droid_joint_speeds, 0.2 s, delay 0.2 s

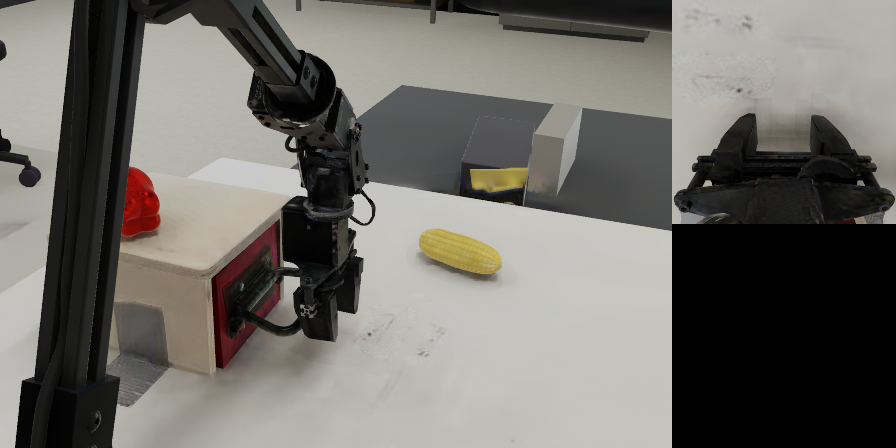R joints 5 23 14 -1 52 -87, 340 32 42, 0 -1 -100, -100 -6 0, 44. Camera -162 -201 399, 81 37 -45, 41 -91 0

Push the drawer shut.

[-0.01, 0.01, 0.00, 0.00, -0.01, -0.01, 0.21]
